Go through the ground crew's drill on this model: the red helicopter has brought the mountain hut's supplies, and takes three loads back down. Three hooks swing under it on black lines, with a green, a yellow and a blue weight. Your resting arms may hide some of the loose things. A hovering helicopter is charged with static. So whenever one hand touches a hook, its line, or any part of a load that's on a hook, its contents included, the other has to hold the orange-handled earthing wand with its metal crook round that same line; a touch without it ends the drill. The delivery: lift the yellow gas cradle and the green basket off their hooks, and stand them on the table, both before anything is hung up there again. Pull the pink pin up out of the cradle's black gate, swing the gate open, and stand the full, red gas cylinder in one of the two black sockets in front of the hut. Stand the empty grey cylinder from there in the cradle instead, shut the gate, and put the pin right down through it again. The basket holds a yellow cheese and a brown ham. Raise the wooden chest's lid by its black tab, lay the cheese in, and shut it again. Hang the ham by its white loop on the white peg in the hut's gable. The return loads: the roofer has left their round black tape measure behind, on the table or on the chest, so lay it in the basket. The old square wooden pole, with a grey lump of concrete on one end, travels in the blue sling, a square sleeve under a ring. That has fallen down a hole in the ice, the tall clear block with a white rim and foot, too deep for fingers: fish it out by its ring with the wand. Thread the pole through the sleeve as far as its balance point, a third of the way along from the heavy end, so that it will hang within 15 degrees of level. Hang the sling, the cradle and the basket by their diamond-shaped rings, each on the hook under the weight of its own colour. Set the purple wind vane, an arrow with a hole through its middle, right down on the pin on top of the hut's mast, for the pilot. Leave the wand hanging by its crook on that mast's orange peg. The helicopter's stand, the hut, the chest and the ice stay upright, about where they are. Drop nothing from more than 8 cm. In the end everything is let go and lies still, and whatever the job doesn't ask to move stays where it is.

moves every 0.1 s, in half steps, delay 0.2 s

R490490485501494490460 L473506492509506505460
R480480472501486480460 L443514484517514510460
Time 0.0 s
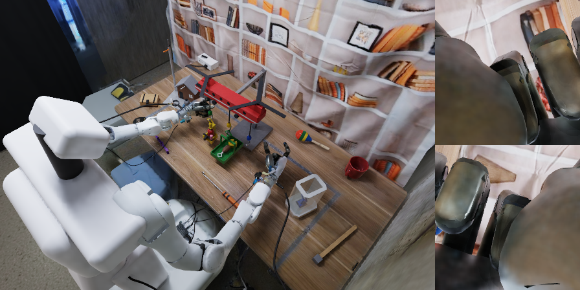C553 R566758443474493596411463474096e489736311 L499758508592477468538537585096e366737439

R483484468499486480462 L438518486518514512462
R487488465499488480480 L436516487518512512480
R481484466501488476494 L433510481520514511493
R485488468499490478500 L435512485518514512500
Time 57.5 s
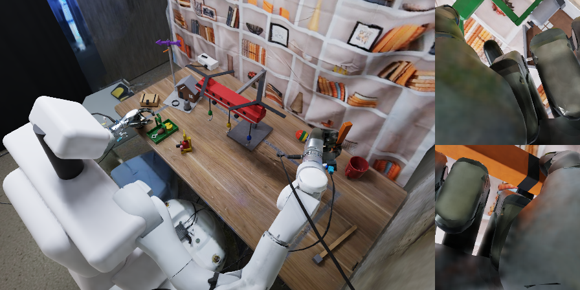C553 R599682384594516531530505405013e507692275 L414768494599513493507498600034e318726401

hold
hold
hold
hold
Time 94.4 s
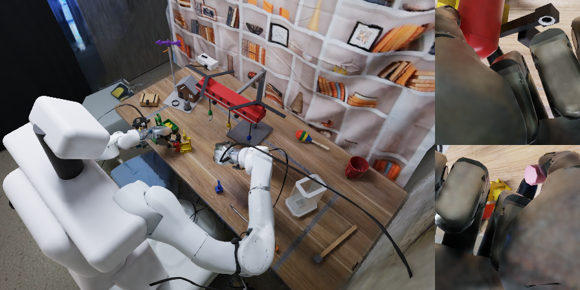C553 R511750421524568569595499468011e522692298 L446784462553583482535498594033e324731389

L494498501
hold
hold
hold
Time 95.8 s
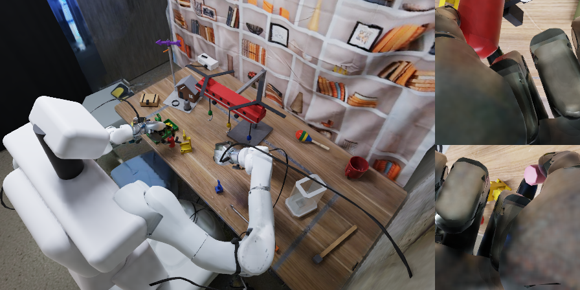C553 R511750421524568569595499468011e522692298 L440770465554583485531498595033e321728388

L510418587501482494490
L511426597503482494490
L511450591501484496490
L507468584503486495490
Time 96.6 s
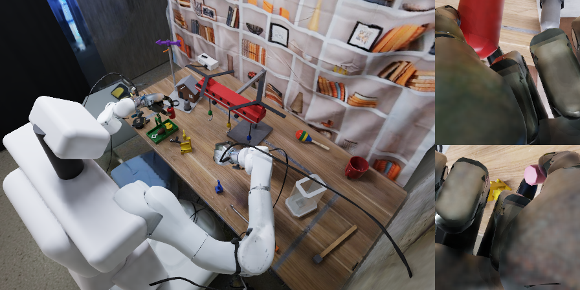C553 R511750421524568569595499468011e522692298 L441751497560580497509497600033e335738406

L500512575500488500490e527506547
L498518575498488500490e524504545
L498522573498490500490
L498526571500490500490
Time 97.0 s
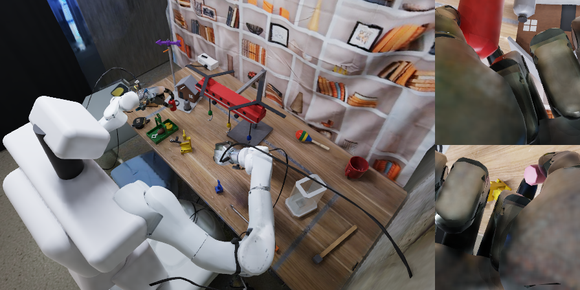C553 R511750421524568569595499468011e522692298 L441753510560580500502498600033e340740413

L494530572500490502490
L495534567498490502490
L495538563500490502490
L496540561500490502490
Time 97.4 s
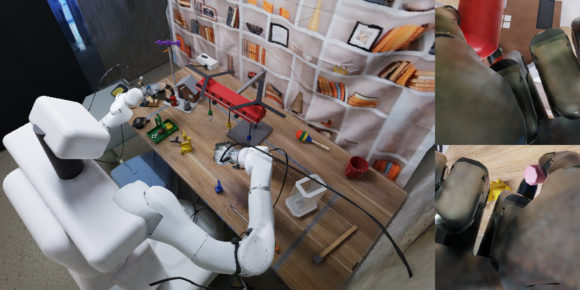C553 R511750421524568569595499468011e522692298 L439760525559581505494498600033e346740419

L496544559498492502490
L496546557498492502490
L493544553498490502490
L496540545498492502490
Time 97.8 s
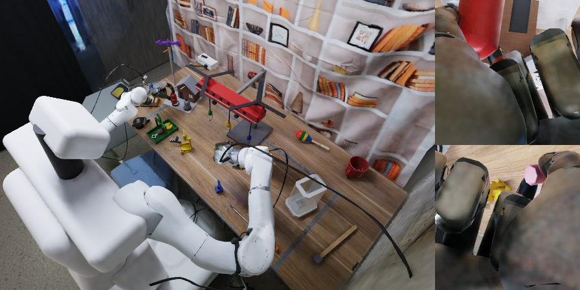C553 R511750421524568569595499468011e522692298 L438768535557582508489498599033e351741423

L501530534498494502490
L500526528500494502490
L499522522
L498520518498496502490
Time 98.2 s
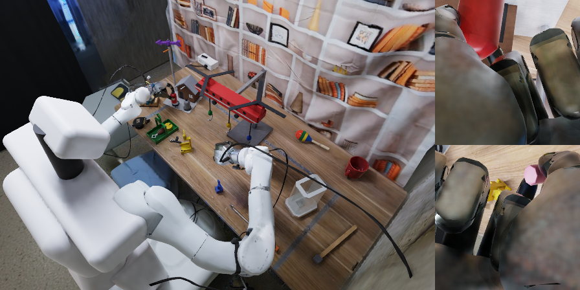C553 R511750421524568569595499468011e522692298 L437774543555583511484498599033e355741426

L500516514
L502512512
L502512512500498502490
L500512512
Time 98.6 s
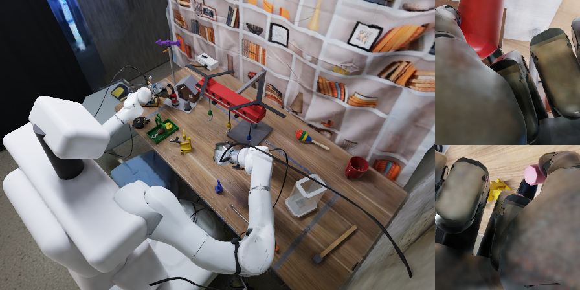C553 R511750421524568569595499468011e522692298 L436777546554583512482498598033e357741428

L501510510
L501510508500498500490
L501506506
L502502502
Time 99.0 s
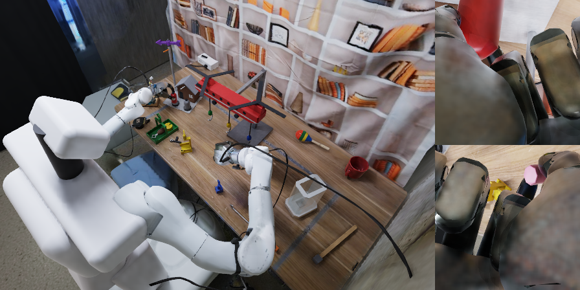C553 R511750421524568569595499468011e522692298 L436779548553584513481497598033e358741429

hold
hold
L506504501
L510510503
L508514501
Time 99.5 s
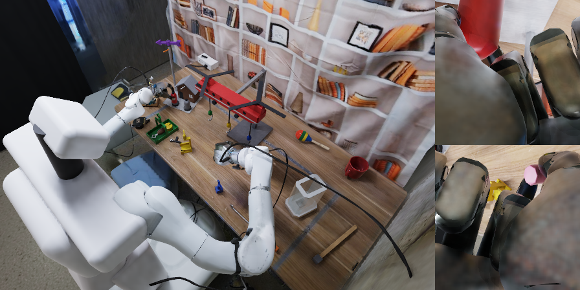C553 R511750421524568569595499468011e522692298 L436780549553584513481497598033e359741429

L504516499
L502514500
L502514500
L504514499
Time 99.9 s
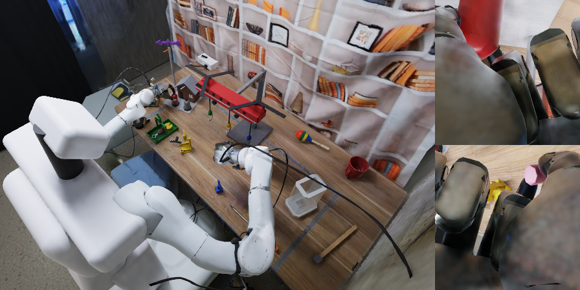C553 R511750421524568569595499468011e522692298 L437782549553584513480497598033e360741429

L502510498
L502512498
L502510498496500499517
L499510496496500501517
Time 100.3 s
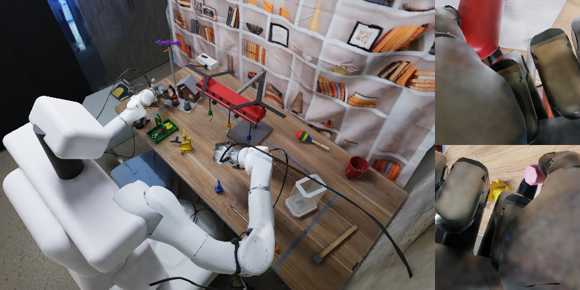C553 R511750421524568569595499468011e522692298 L437783549553583514481497598033e360741429

L499510496498500500509
L500504498
L500506498
L500506498
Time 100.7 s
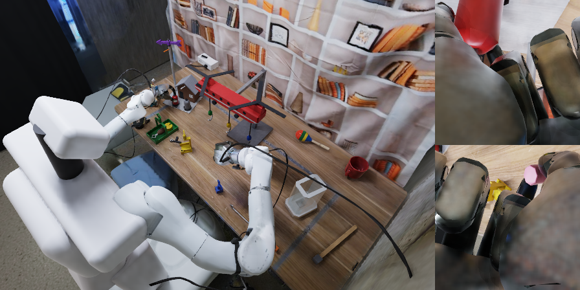C553 R511750421524568569595499468011e522692298 L437783549554583513481498598043e360741429

L500506498
L500504498
L500504498
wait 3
L489486495
L479468493
L471454496
L469454498
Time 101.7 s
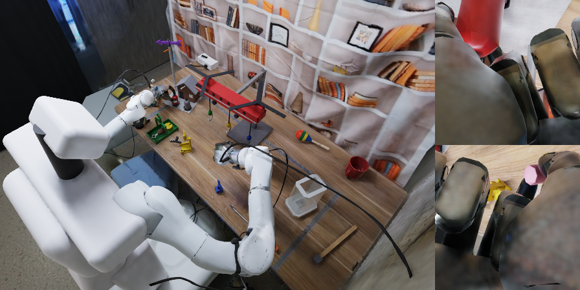C553 R511750421524568569595499468011e522692298 L436782548554583512481499598043e359741428

L484444490505488493500
L498434482510476484500
L516430468510474483500
L519432461508472483500
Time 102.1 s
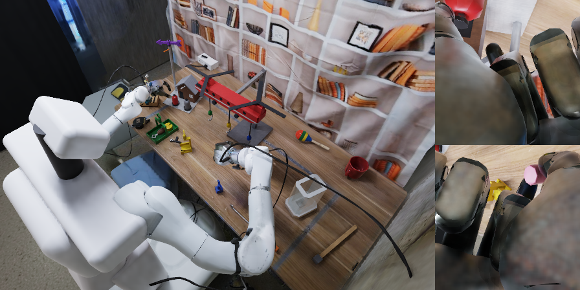C553 R511750421524568569595499468011e522692298 L432770547556580520472496596043e358742425

L538454454506470487500
L555478446501470494500
L570516452496478499500
L568532468496486501500
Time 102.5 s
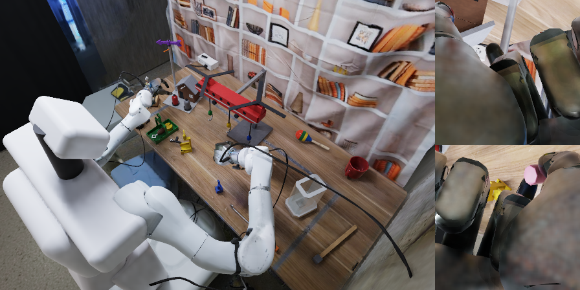C553 R511750421524568569595499468011e522692298 L437763537554576537448495585043e371746417

L552542481496488503500
L533526489498492502500e563498473
L526522496498496502500e557496474
L518526502496494503500
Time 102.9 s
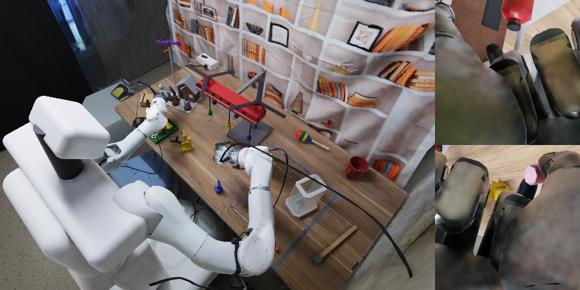C553 R511750421524568569595499468011e522692298 L445769534550577540442495582043e384746414

L513524504498494502500
L513514506
L511512505498498502500
L508510503e529494492
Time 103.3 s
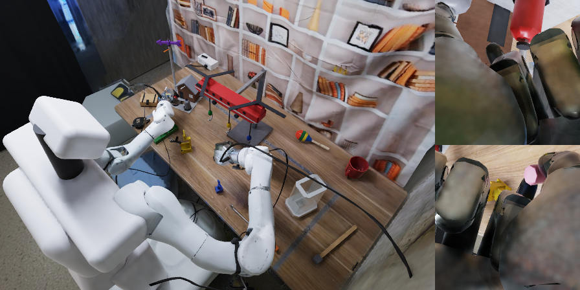C553 R511750421524568569595499468011e522692298 L448774534548578540440495580043e391745411

L510508503500496502500e531494490
L510514501
L507512505
L505504503
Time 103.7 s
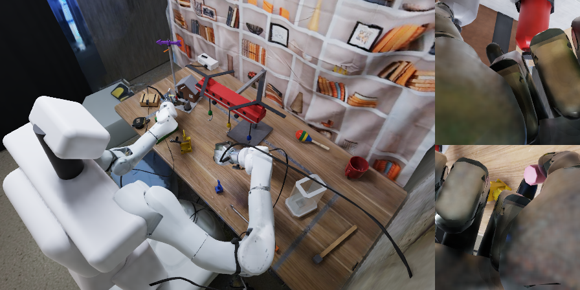C553 R511750421524568569595499468011e522692298 L450777534546579541439495579043e395744410

hold
L500496502
L500496502
L500496502
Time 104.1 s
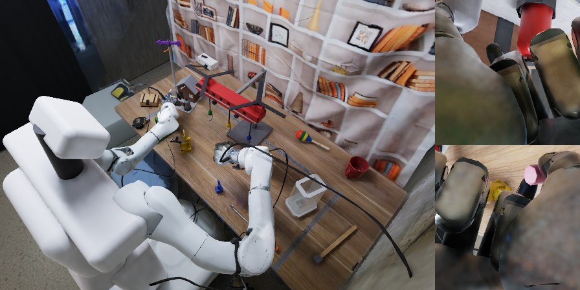C553 R511750421524568569595499468011e522692298 L450777534546579541439495579043e396744410

L498498502
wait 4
L509506507
L518514512
L520524513
L518528516
L514526514
L512522511
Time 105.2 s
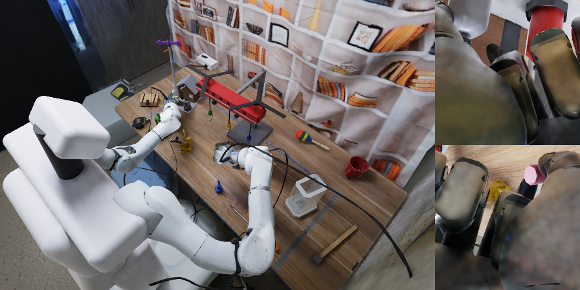C553 R511750421524568569595499468011e522692298 L454781537546579541439495579043e398743412

L509518507
L507516505e498498516
L505508503498500500471e496500515
L501500504500500502471
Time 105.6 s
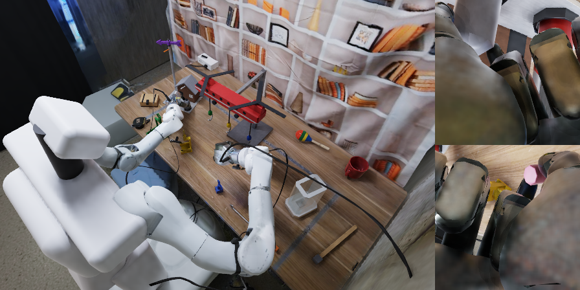C553 R511750421524568569595499468011e522692298 L456785539546579541438496579039e400742413

L504498499500500500485
L502500500500500500485
L502500500500500500485
L502484498
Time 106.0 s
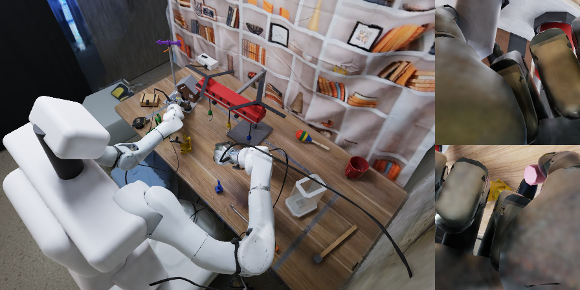C553 R511750421524568569595499468011e522692298 L455785539545579541438495578034e400742414

L499466494
L499468492
L498484488
L494496485
L494496487
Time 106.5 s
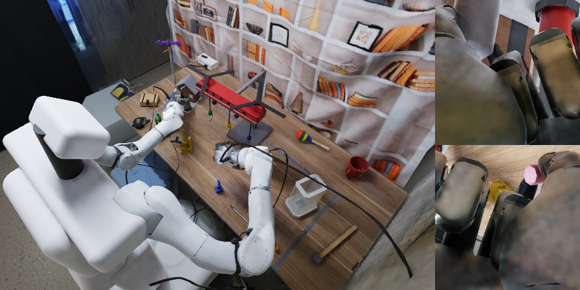C553 R511750421524568569595499468011e522692298 L455780538546579541438495578034e399742414

L494494487
L494496489
L497498492
hold
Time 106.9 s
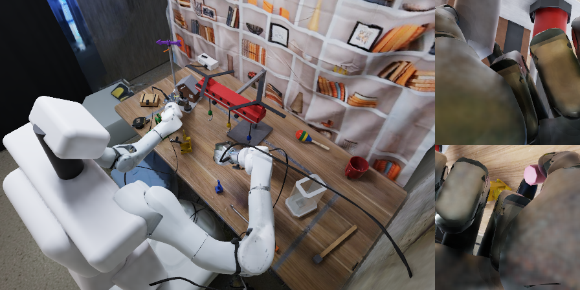C553 R511750421524568569595499468011e522692298 L454779535546579541438495578034e398743413

hold
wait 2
L493476477500506500490
L486450454502510502490
L488440445504522501490
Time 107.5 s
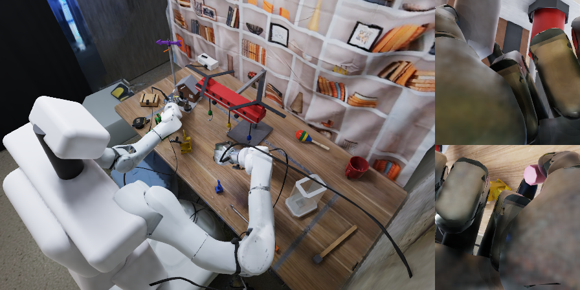C553 R511750421524568569595499468011e522692298 L453777533546580539439496579034e394744412

L498448442504536501490
L494448438506540503490e402516465
L493448432506538503490e408508460
L488460431502532502490
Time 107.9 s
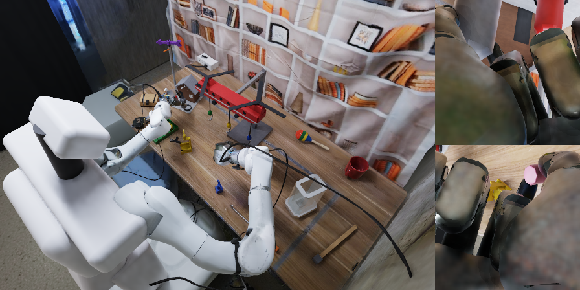C553 R511750421524568569595499468011e522692298 L452765523552579532458492590034e378747409

L485462437502528502490
L490466439502526502490
L487472435502524502490
L485478431500524502490
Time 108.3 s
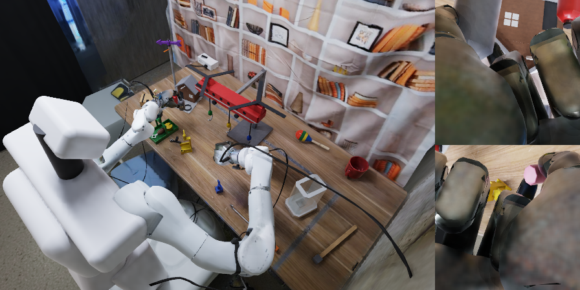C553 R511750421524568569595499468011e522692298 L451757509558579521478490597034e362747404

L482482430500524502490
L486488456502516502490
L482498454500514502490
L480502442498518502490
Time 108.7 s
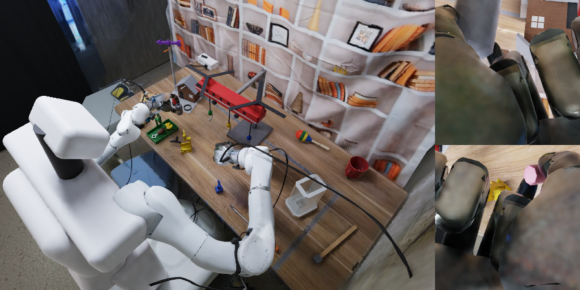C553 R511750421524568569595499468011e522692298 L449753495560579512495489599034e347744398

L476504431498520502490
L480504456500512502490
L478516459500512502490
L479524446500518500490
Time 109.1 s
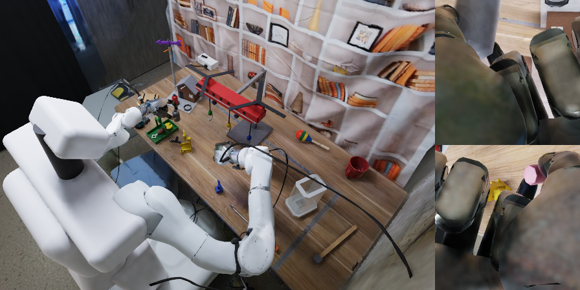C553 R511750421524568569595499468011e522692298 L446753485560580504505490599034e338739393

L471532437498520502490
L474524461499512504490
L477532467498512502490
L482540458498516500490
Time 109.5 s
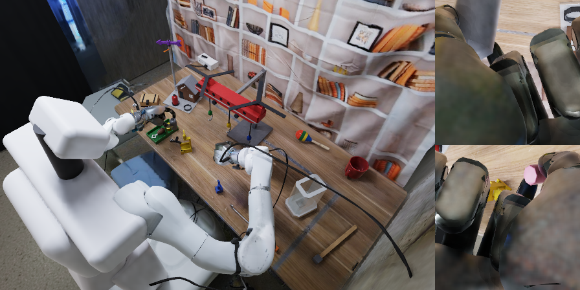C553 R511750421524568569595499468011e522692298 L443758475560580497517491598034e327732386

L471558451497518505490
L478542469498512502490
L487548480498512502490
L497558476498516500490
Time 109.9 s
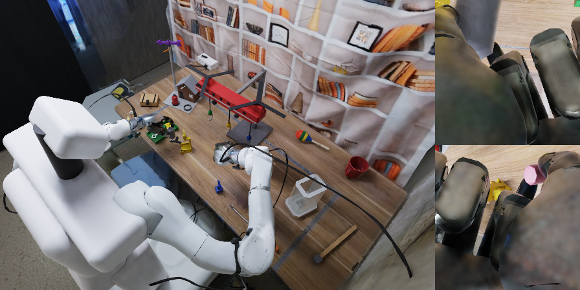C553 R511750421524568569595499468011e522692298 L440766466559580488530492595034e320726383

L495564476496516503490
L494550483498512502490
L505536495498510500490
L512530502498508500490
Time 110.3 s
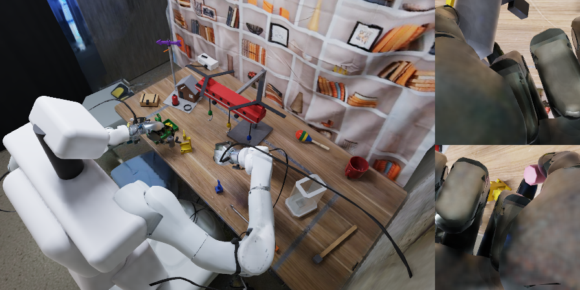C553 R511750421524568569595499468011e522692298 L440775461557580481539494592034e318725385

L515524506500508500490
L516518502500506500490
L513514504500504500490
L512512502500504498490e503504522
